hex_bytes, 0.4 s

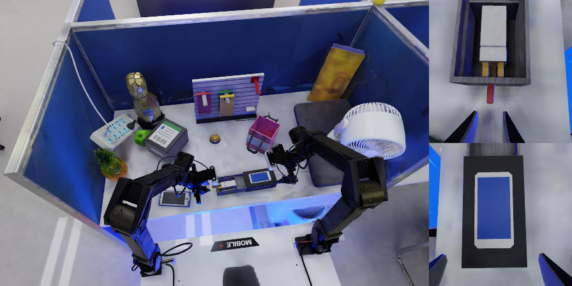R 245 862 440, -49 87 -8, -16 0 99, 87. L -28 909 393, 59 80 11, 17 1 -99, 25. Camera 939, 0 83 56, 100 0 0

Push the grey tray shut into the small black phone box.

7D28008D57FB7FA803007800800800800800800BA2
